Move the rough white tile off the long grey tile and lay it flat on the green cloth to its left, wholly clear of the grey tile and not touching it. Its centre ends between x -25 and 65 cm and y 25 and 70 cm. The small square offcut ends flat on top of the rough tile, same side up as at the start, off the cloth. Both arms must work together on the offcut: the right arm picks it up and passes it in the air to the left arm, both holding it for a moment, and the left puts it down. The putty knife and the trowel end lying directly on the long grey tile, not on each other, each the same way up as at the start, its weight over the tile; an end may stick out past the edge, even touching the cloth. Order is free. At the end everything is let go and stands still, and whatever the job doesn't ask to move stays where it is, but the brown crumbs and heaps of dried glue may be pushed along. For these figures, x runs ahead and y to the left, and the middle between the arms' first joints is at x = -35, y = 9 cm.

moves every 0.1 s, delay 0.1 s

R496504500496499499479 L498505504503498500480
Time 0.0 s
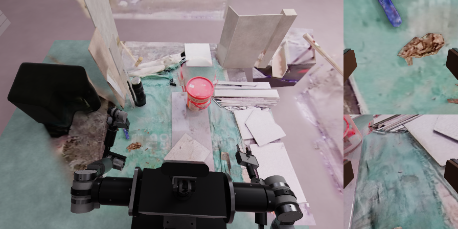C559 R631827375504539592593532482074e626804222 L404822406502600501600499492075e391801340

R493507500493498497479 L497510507506495501480
R486513500485497495493 L493522513511490502492
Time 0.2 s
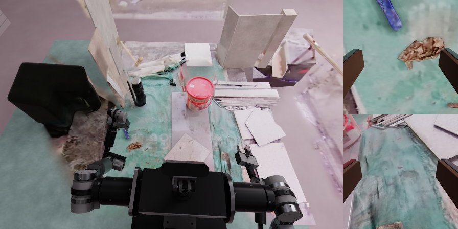C559 R630829375503545589594529482056e623806225 L403824408501600506600499496057e390803337

R479521499477496493500 L490533521516486503500
R474521495472494492500 L487542525520481505500
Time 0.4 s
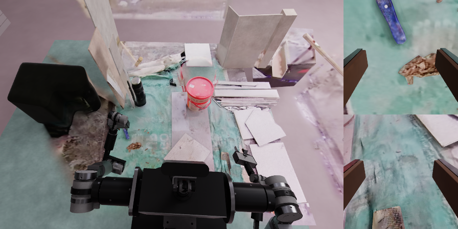C559 R626834374503558582595523481055e619809231 L401829412499599516600500504056e390805333

R469524488466492491500 L485549528523478506500
R471517478464493493500e473517581 L487545522520482506500
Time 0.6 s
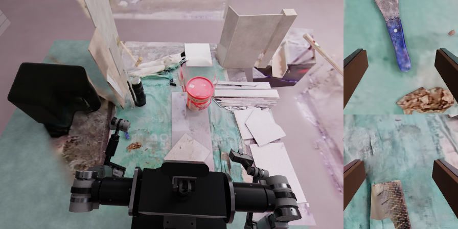C559 R618843369503582557598509482054e612815249 L397840422489592538597501525055e391811320

R472513468463494495500 L489539518516485506500
R477507459465495498500 L493526512511489504500e517508480
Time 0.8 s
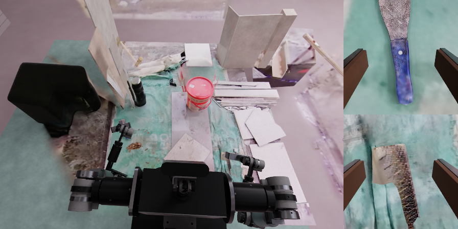C559 R611847361503595530599501485054e608817265 L394849426480585548593501537055e394815313

R482502450467496500500 L497516505506494502500e513504489
R488500455474497501500 L499507503503497501500
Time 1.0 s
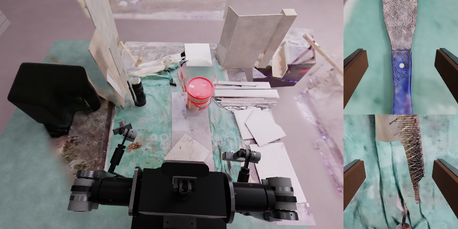C559 R608847352502600509599500488054e606818274 L394851427477583551591500541055e396816310

R492498463480498502500
R495498474486499501500e505500509
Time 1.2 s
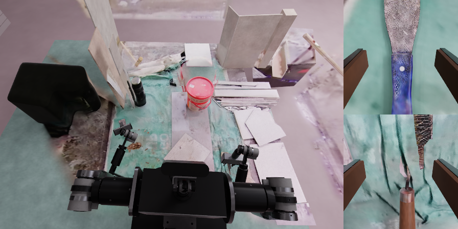C559 R605847339499599486600500490054e606817280 L393852428475582552591500542055e397816309

R497499486492500500500e506501505
R500500494497500500500
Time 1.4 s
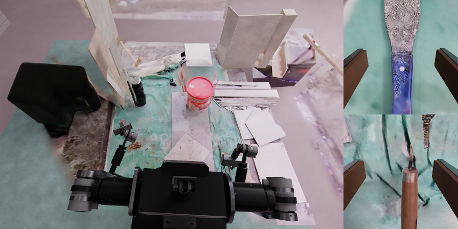C559 R604847337499598481600500491054e606817281 L393852428475582552591500542055e397816309

hold
hold
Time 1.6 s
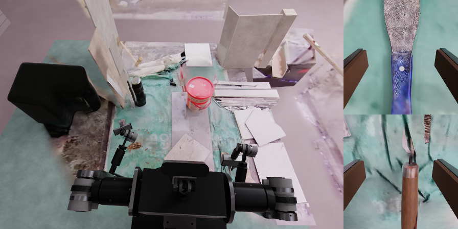C559 R604847336499598480600500491054e607817281 L394852428475582552591500542055e397816309

hold
R501502496
R502505492
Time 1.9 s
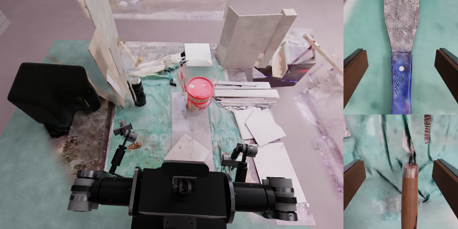C559 R604847336499598480600500491054e607818280 L394852428476582552591500542055e397816309

R505510484 L500505500
R507514476 L500509500
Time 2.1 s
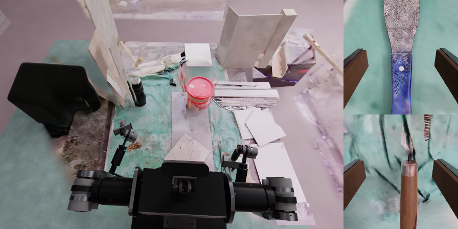C559 R604848333499598480600500491054e607818277 L394853428476582552591500542055e397816309

R507520476 L500519500499501500500
R506524478 L500527501
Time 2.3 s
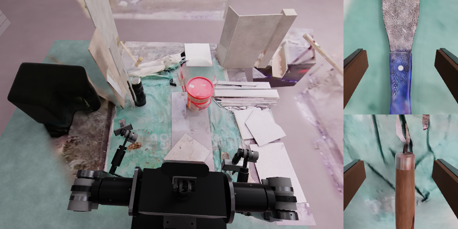C559 R606853327499598480600500491054e608818268 L394857428476582552591500541055e397816308

R503524487 L499526500
R501524496e508500488 L499524499
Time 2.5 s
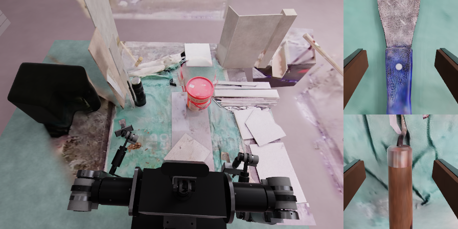C559 R606859324499598480600500491054e609817263 L394863428476582552591500541055e397816307

R500517499e508500494 L499517499
R501510499 L499510499
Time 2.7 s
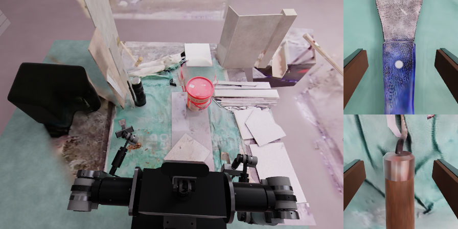C559 R607863324499598480600500491054e610817261 L394867428476582552591500541055e397816306

R500505499500500500460 L500505500500500500460
R500501499500500500460 L500501500500500500460
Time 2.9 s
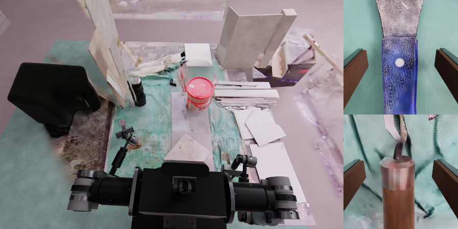C559 R607864324499598480600500491031e610817260 L394868428476582552591500541032e396816306

R500500500500500500469 L500500500500500500468
R500500500500500500476 L500500500500500500471
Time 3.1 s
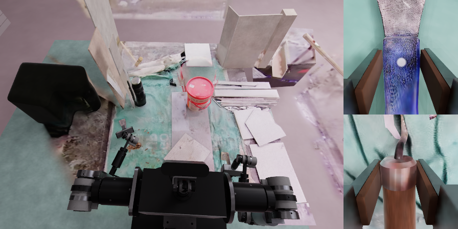C559 R607864324498598480600500491024e610817260 L394868428476582552591500541031e396816306

R500500500500500500476 L500500500500500500471
R500500500500500500476 L500500500500500500471
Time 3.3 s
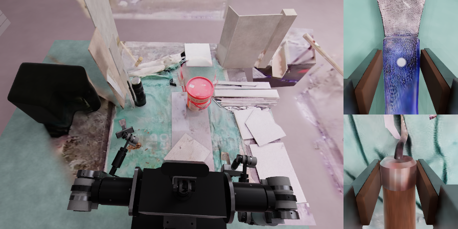C559 R607864324499598480600500491024e610817260 L394868428476582552591500541031e396816306

R500495500 L500496500
R500491500 L500491500
R499482504 L503482502
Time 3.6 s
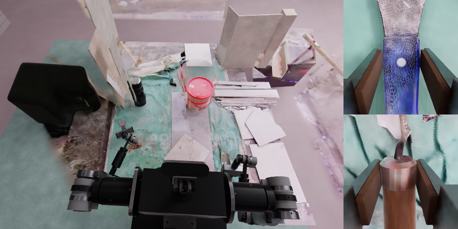C559 R606862323498598480600500491024e610817261 L394867428476582551591501542031e397816307

R498475508 L506475503
R495481518 L516480507
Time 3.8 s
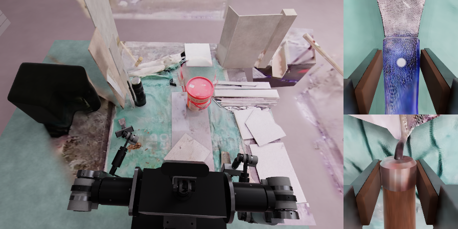C559 R606857325498598479600500491024e610818265 L395861428476582551591501542031e398816308

R491488526 L524487511
R493492520 L519492508
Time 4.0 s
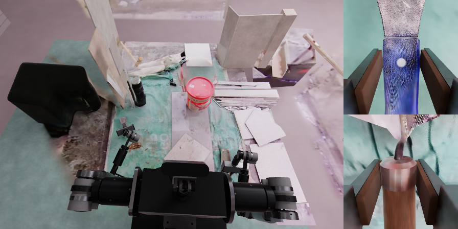C559 R605855329499598479600500491024e610818269 L399859430476582551591501541031e400816310

R496496512e504501515 L511496505
R498498505e505501507 L505498502
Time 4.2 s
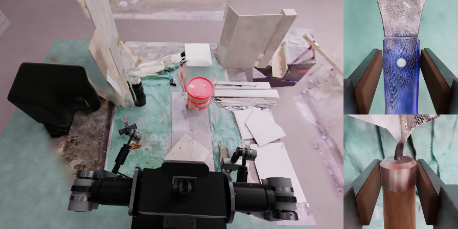C559 R604853333498598480600500491024e610818274 L403857431476582551591501541031e402815312

hold
hold
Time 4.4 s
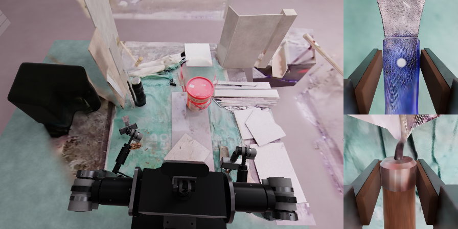C559 R604853333498598480600500491024e610818275 L403857431476582551591501541031e403815312

hold
R498500506500497500490 L505499503500502500490
R496500511500495500490 L511499505500505500490
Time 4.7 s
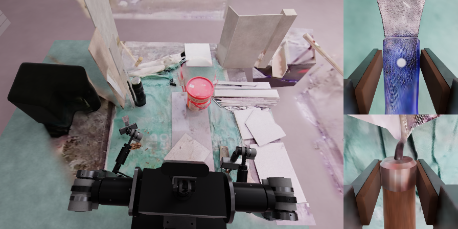C559 R603853334499598480600500493024e610818276 L404857432477582552591501540031e403815312

R492499523500490500490 L522497509500509500490
R489498534500485500490 L531496513500512500490
